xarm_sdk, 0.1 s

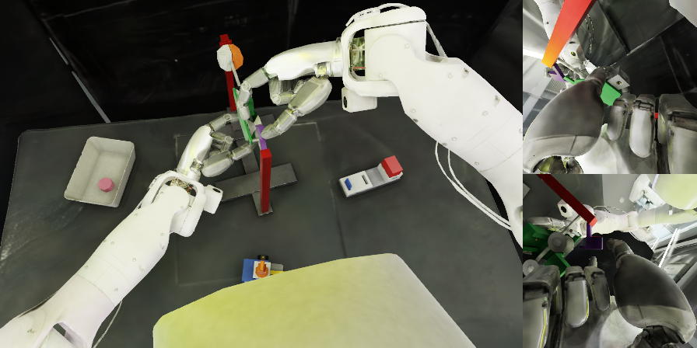R 466 -14 343, -46 60 -66, -86 -48 16, 37, tips -52 -73 200, -48 -119 199, -27 -77 97, -7 -79 92, 11 -86 82. L 532 -8 207, 12 -99 0, 99 12 -8, 30, tips -49 74 196, -49 114 195, -27 78 98, -6 80 93, 13 86 84. Camera 171 32 800, 41 -7 -91, -17 -99 0
right.set_servo_cartesian([465.8, -14.4, 342.6, 166.4, 47.3, -70.7])
right.set_gripper_position(332)
right.move_thumb(-51.9, -72.5, 199.5)
right.move_index(-48.4, -119.0, 199.2)
right.move_middle(-27.2, -76.9, 96.7)
right.move_ring(-7.4, -79.1, 91.7)
right.move_little(11.3, -86.3, 81.5)
left.set_servo_cartesian([532.4, -7.8, 207.0, -92.6, 85.1, -176.0])
left.set_gripper_position(260)
left.move_thumb(-48.7, 73.9, 195.6)
left.move_index(-49.0, 114.2, 195.5)
left.move_middle(-26.6, 77.9, 98.5)
left.move_ring(-5.5, 79.6, 93.5)
left.move_little(12.5, 85.5, 84.1)

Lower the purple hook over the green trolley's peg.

right.set_servo_cartesian([466.7, -12.4, 339.0, 166.2, 47.3, -70.9])
right.set_gripper_position(320)
right.move_thumb(-51.9, -72.5, 199.6)
right.move_ring(-7.5, -79.2, 91.5)
left.set_servo_cartesian([532.3, -7.9, 206.8, -92.7, 85.2, -176.1])
left.set_gripper_position(0)
left.move_thumb(-48.8, 73.6, 195.7)
left.move_ring(-5.4, 79.5, 93.6)
